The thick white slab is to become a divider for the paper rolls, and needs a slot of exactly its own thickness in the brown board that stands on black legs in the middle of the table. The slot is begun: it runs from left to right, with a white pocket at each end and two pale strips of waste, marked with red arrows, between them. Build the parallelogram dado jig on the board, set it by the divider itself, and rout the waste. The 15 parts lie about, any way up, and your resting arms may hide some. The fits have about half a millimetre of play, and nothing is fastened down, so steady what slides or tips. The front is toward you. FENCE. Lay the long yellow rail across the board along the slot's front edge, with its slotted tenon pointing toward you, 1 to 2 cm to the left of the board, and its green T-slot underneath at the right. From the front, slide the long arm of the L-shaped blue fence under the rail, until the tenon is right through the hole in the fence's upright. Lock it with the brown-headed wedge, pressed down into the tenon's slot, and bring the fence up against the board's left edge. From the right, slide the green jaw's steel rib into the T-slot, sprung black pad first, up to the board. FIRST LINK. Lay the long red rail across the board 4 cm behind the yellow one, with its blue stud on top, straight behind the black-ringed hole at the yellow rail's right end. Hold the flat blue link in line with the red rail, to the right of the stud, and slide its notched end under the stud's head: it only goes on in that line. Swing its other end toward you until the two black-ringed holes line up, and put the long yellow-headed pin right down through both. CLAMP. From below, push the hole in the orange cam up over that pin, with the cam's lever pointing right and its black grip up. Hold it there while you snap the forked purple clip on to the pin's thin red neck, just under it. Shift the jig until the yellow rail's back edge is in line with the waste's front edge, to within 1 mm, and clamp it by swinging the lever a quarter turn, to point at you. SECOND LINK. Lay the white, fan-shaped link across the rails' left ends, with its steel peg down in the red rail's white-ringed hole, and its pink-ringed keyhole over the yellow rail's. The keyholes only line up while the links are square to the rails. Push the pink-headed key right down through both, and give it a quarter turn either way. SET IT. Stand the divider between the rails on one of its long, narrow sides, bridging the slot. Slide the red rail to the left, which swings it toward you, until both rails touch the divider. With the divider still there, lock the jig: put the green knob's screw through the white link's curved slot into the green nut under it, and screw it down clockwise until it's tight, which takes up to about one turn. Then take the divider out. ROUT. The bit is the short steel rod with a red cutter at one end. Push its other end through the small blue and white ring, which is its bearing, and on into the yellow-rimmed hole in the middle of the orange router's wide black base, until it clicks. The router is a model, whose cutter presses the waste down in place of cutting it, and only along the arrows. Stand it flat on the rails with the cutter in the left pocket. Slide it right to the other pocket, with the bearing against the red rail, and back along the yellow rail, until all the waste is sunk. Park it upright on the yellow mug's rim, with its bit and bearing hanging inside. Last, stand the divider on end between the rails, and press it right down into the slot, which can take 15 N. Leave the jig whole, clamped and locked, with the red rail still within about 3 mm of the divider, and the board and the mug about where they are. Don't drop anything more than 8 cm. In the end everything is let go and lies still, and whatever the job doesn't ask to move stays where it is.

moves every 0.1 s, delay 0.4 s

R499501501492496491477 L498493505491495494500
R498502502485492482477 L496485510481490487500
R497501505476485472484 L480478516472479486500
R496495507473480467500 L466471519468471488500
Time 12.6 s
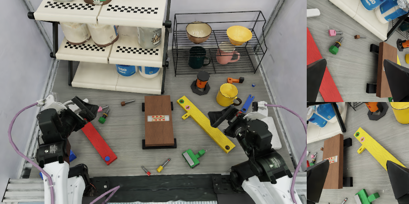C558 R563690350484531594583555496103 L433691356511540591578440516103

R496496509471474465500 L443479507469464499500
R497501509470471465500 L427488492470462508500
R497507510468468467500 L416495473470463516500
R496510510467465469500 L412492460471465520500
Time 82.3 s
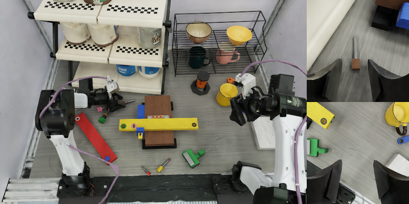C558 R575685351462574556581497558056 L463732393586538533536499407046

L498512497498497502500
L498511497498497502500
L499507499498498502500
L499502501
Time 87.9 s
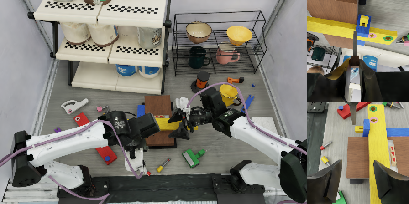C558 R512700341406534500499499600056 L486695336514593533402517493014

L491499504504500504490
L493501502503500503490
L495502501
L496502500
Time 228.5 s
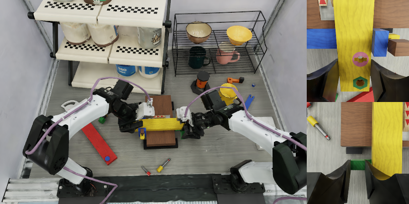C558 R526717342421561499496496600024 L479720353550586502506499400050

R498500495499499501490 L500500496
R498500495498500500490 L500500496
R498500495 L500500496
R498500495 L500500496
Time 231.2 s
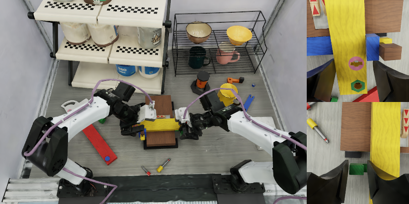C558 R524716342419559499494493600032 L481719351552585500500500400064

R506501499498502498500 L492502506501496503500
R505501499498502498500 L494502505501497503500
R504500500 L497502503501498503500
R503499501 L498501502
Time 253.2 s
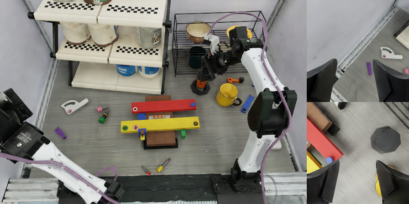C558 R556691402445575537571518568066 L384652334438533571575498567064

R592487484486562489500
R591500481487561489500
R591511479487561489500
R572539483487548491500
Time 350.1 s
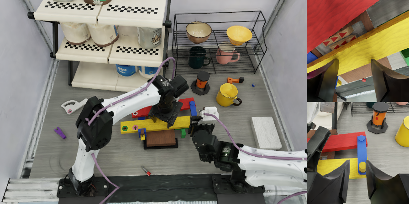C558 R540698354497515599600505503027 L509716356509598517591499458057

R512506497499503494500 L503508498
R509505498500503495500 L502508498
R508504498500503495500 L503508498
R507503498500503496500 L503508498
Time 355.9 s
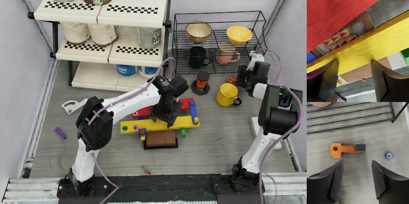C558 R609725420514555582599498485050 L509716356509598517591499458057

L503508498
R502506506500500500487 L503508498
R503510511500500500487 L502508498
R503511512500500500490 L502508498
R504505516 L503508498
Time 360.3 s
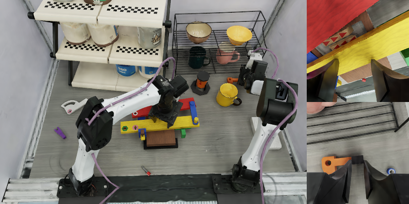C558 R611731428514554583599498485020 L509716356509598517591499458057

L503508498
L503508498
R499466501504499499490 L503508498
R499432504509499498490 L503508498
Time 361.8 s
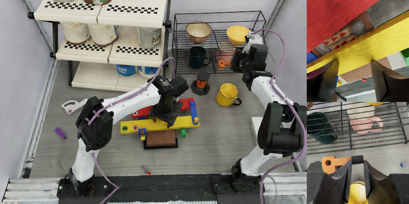C558 R588691419503543590599510492020 L509716356509598517591499458057

R472537432480518515490 L502508498
R501560440477529507490 L503508498
R525570450477537500490 L502508498
R548569459481542490490 L503508498
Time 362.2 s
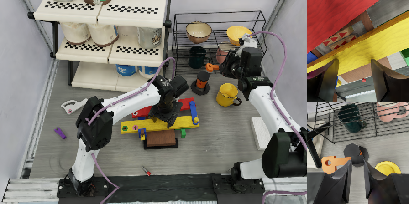C558 R570681403493544590597525495020 L509716356509598517591499458057

R559563463485544483490 L503508498
R559556466489540478490 L502508498
R557552467492536476490 L502508498
R543543476496526481490 L502508498
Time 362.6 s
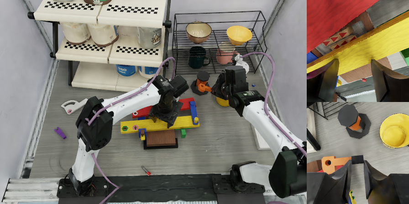C558 R566698385507563578591527470020 L509716356509598517591499458057

R529535488501517487490 L503508498
R516515501505510493490 L503508498
R508501507507506496490 L503508498
R505492509507504497490 L503508498
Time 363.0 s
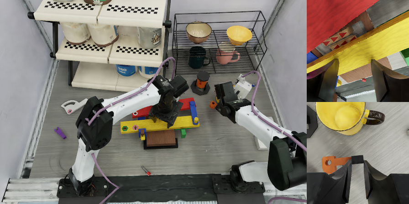C558 R581719374543569558579502438020 L509716356509598517591499458057

R505491506505503497490 L503508498
R505493503503503497490 L503508498
R506494501502503497490 L503508498
R505495500501502497490 L503508498
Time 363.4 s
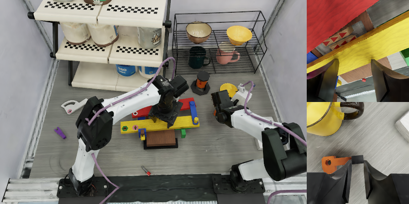C558 R585728371553566553573497432020 L509716356509598517591499458057

R503496500 L502508498
R502497500 L503508498
R500498501 L503508498
R500498501 L502508498
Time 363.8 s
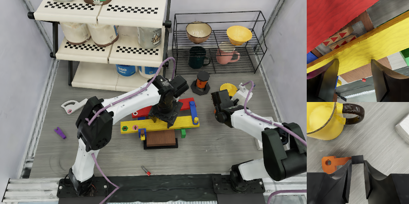C558 R586727372554564554572498431020 L509716356509598517591499458057

L503508498
L503508498
L503508498
L503508498
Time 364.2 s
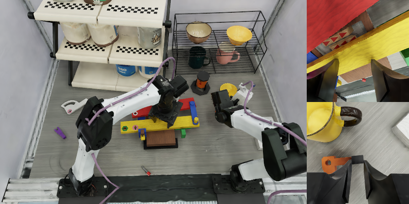C558 R587726372556563554571497430020 L509716356509598517591499458057

R499498501 L502508498
R499498501 L502508498
R499498501 L502508498
R499499501 L502508498
L502508498
L503508498
R499504500503501499490 L503508498
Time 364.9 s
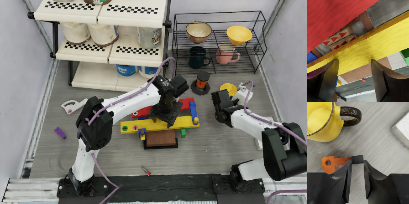C558 R587726372556563554571497430020 L509716356509598517591499458057

R499507499504501497490 L503508498
R499509499505501496490 L503508498
R501513496505502495490 L503508498
R504516494504502494490 L503508498
R504516494503502494490 L503508498
R505515495503502496490 L503508498
R504515496502502497490 L502508498
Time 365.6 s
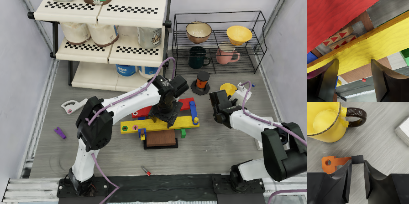C558 R585725373556560557572499431020 L509716356509598517591499458057

R505513496501502498490 L502508498
R504512495500502498490 L502508498
R504510494 L502508498
R505510494 L503508498
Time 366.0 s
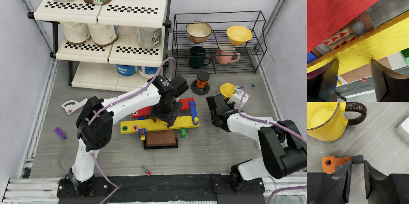C558 R585728373558556559572498430020 L509716356509598517591499458057

R505510493 L503508498
R505510493 L502508498
R504509493 L503508498
R503505496 L503508498
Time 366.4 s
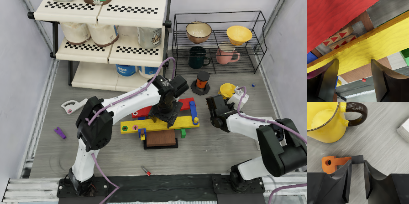C558 R585728374559555559571499430020 L509716356509598517591499458057

R501502499 L503508498
L503508498
L503508498
L502508498
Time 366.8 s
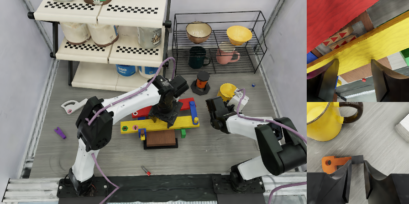C558 R586731372560555558571497429020 L509716356509598517591499458057

L503508498
L502508498
R500500499500500500517 L502508498
R500500499500500500517 L503508498
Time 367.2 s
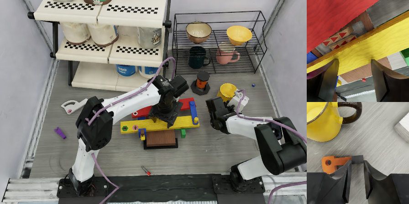C558 R586731372560555558570497429020 L509716356509598517591499458057

R500500499500500500516 L503508498
L502508498
L503508498
L502508498
L502508498
L503508498
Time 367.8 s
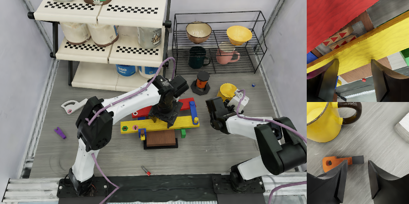C558 R586731372561554558570498429036 L509716356509598517591499458057

L502508498
L503508498
L503508498
L502508498
L502508498
L503508498
L503508498
L502508498
L502508498
L502508498
L503508498
L503508498
R491493494500500501509 L502508498
R483485488500500501509 L502508498
R486485481487493500507 L503508498
R496486479473488498500 L503508498
R509491480462480499500 L502508498
R514497479453473501500 L502508498
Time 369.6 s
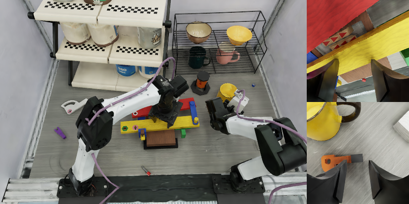C558 R585731370560555558571497430041 L509716356509598517591499458057

R515499476452464505500 L503508498
R510496477453457510500 L502508498
R504494479460449516500 L502508498
R501492482465445521500 L502508498
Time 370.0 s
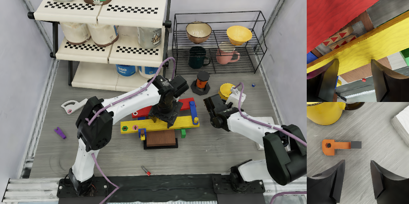C558 R583727366555566552578483439045 L509716356509598517591499458057

R498492487476442526500 L503508498
R496491492484440530500 L503508498
R494491500497439532500 L502508498
R492490507508439533500 L502508498
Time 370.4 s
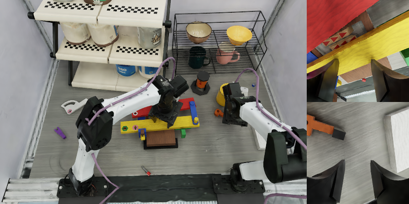C558 R590725360535587534593472476045 L509716356509598517591499458057

R492487517522442532500 L503508498
R494482525533446531500 L503508498
R494483534541454526500 L503508498
R494486540546460522500 L502508498
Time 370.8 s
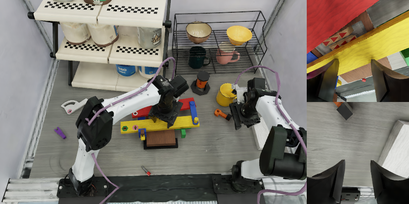C558 R593724356499597525597495525045 L509716356509598517591499458057

R485499539537472516500 L503508498
R480512535528481511500 L503508498
R481512525518489508500 L502508498
R486505520513493507500 L502508498
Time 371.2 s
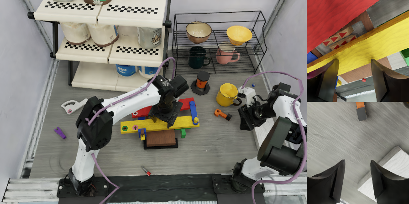C558 R596722358462586535577508563045 L509716356509598517591499458057

R492496518511496506500 L502508498
R493494514509497506500 L502508498
R492494511507498506500 L503508498
R492495509505498507500 L503508498
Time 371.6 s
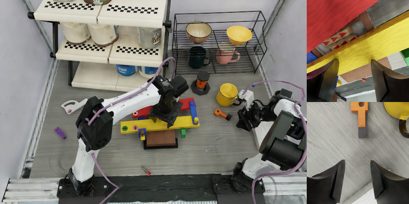C558 R593727363449574543565500576045 L509716356509598517591499458057

R492496507504498506500 L502508498
R493497505503498506500 L503508498
R495496504503499504500 L503508498
R497496503502499502500 L502508498
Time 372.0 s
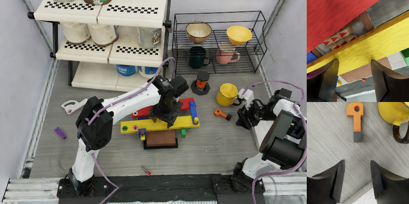C558 R593726366449572547564496577045 L509716356509598517591499458057

R499497502 L503508498
R501498501 L503508498
L503508498
L502508498
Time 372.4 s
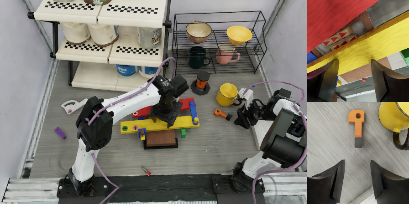C558 R591726367444568547563498578045 L509716356509598517591499458057

L502508498
L503508498
L503508498
L502508498
L502508498
L503508498
R500501498 L503508498
L502508498
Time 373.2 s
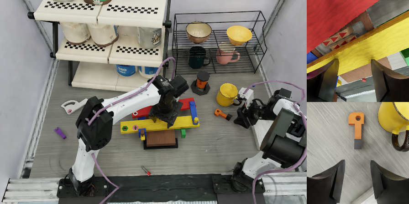C558 R591725367444567548563497578045 L509716356509598517591499458057

L502508498
L503508498
R497507502 L503508498
R493513506 L502508498
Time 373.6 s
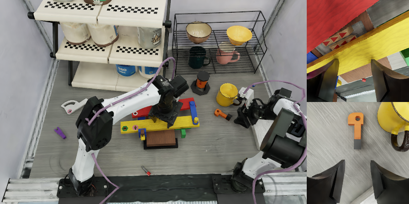C558 R591725367444567548563497578045 L509716356509598517591499458057

R489519509 L502508498
R489523508 L502508498
R492523505 L503508498
R495520505499503500500 L503508498
R496517505499503500500 L502508498
R496516504 L502508498
R496514502 L502508498
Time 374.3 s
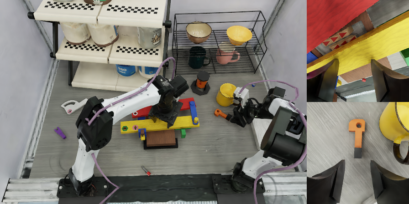C558 R587728370442567547560497580045 L509716356509598517591499458057

R496514501 L502508498
R496514500498503500500 L502508498
R495515500498502500500 L503508498
R497514499498502500500 L503508498
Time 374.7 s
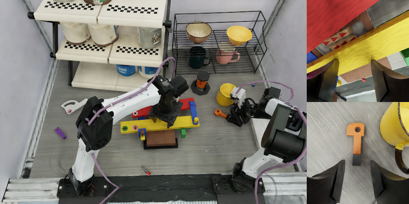C558 R585731372442566547561497579045 L509716356509598517591499458057

R499511499498502499500 L503508498
R500510497498503499500 L502508498
R500509496498503499500 L503508498
R500509496498502499500 L503508498
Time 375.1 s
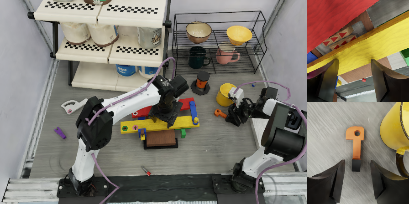C558 R584732373442566547561497579045 L509716356509598517591499458057

R500508496 L503508498
R501506497 L503508498
R501504498 L502508498
R501503499 L502508498
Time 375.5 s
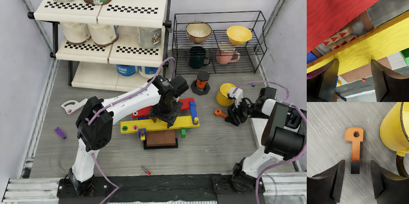C558 R584733374442566548561497579045 L509716356509598517591499458057

R500501499 L503508498
L503508498
L503508498
L503508498
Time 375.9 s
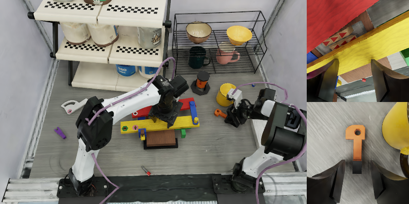C558 R584735373443567548562497578045 L509716356509598517591499458057

L502508498
R500500500500500501460 L502508498
R500500500500500501460 L502508498
R500500500500500501468 L503508498
R500500500500500501487 L503508498
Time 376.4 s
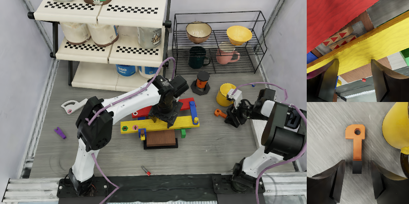C558 R584735373444568548562497578045 L509716356509598517591499458057

R500500500500500501487 L502508498
R500500500500500501486 L502508498
L503508498
L502508498
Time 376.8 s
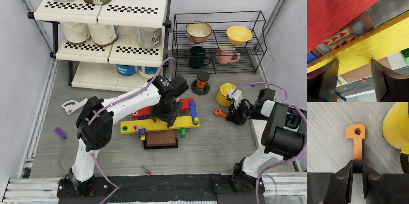C558 R584735373443567548562497578014 L509716356509598517591499458057

L502508498
L502508498
L503508498
L503508498
L502508498
L502508498
L502508498
L502508498
L502508498
L503508498
L503508498
R499490500 L502508498
R499480499 L503508498
R486479489500487498490 L503508498
R474479480501474496490 L502508498
R462482471504460495490 L502508498
R452486463505451497490 L503508498
R445488466505452499490 L503508498
R441489472505454501490 L502508498
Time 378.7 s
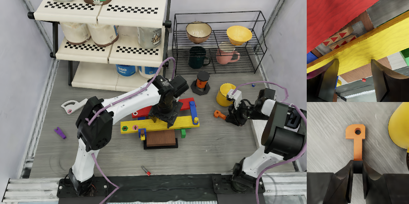C558 R582734370441569542559501581014 L509716356509598517591499458057

R445490483504466501490 L502508498
R453490491504476502490 L502508498
R472490498503488502490 L503508498
R486490503503495502490 L503508498
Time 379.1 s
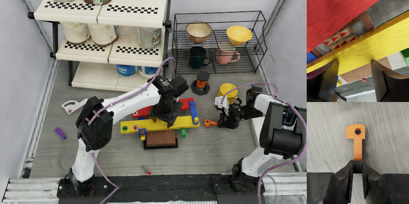C558 R568732361430570515519498598014 L509716356509598517591499458057

R495490506503499502490 L503508498
R496491505503500502490 L502508498
R496491505502500502490 L503508498
R496491505 L503508498
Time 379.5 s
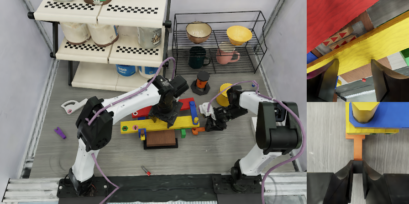C558 R555732356428570496493498600014 L509716356509598517591499458057

R496492504 L503508498
R497493502 L502508498
R498496499 L502508498
R498496499 L503508498
R499497500 L503508498
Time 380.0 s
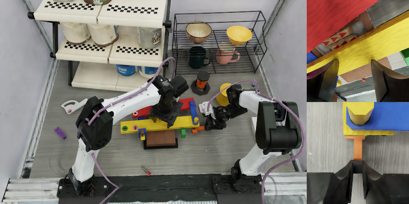C558 R555731357428569497493496600014 L509716356509598517591499458057

R499498501 L502508498
L502508498
L503508498
L502508498
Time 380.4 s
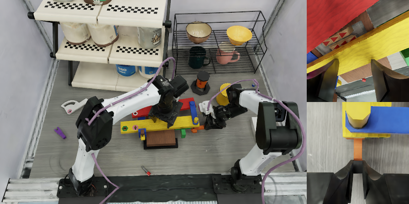C558 R554730357427568497492496600014 L509716356509598517591499458057

R501497500 L503508498
R501494500501500498490 L503508498
R501492500 L502508498
R501492499 L503508498
R502494499 L502508498
R502496499 L502508498
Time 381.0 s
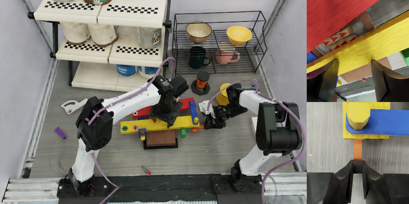C558 R554729357427568498492495600014 L509716356509598517591499458057

R502496500 L503508498
R502495500499500498490 L503508498
R502496500 L502508498
R502497501 L502508498
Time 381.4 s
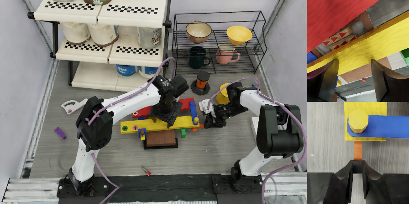C558 R554726357427568498492495600014 L509716356509598517591499458057

R501499500 L502508498
L503508498
L503508498
L502508498
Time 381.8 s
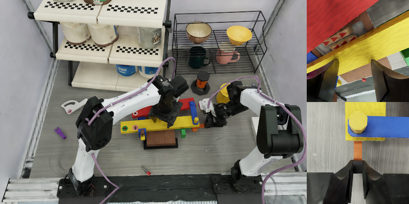C558 R554725357427569497492496600014 L509716356509598517591499458057

L502508498
L502508498
L502508498
L503508498
L502508498
L502508498
L502508498
R502499501 L503508498
R502496501 L502508498
R502494501 L502508498
R502493500 L502508498
R501493500 L503508498
R501492500 L503508498
